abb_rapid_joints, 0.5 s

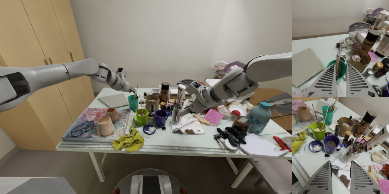R joints 48 -69 -147 -126 93 -33 -15, 308 -191 174, 55 27 -79, 64 -74 20, 60. L joints 6 48 83 -84 -98 36 18, 523 123 198, 69 -33 -65, -36 -93 8, 29. Base. Camera -237 25 593, 86 0 -50, 0 -100 -1
T_ROB_R: MoveAbsJ [48.0,-69.0,-147.2,-126.5,92.6,-32.8,-15.1], vmax, fine, tool0;
T_ROB_R: g_MoveTo 60.2;
T_ROB_L: MoveAbsJ [5.6,48.3,82.9,-84.4,-98.5,35.8,17.6], vmax, fine, tool0;
T_ROB_L: g_MoveTo 29.4;
Set_base [0.0,0.0,0.0];

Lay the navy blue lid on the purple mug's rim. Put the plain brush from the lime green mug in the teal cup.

T_ROB_R: MoveAbsJ [35.4,-57.8,-139.8,-128.5,112.5,-19.7,-38.4], vmax, fine, tool0;
T_ROB_R: g_MoveTo 72.8;
T_ROB_L: MoveAbsJ [3.7,47.4,82.2,-79.7,-101.9,40.8,12.6], vmax, fine, tool0;
T_ROB_L: g_MoveTo 30.4;
